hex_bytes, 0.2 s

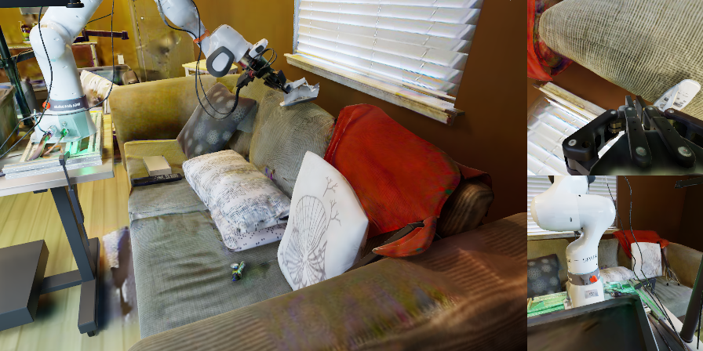R 92 352 1333, 77 64 2, -39 45 80, 9. Camera 424, 0 48 87, 100 0 0

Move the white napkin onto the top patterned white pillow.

87A7E67A87EE814803FFF
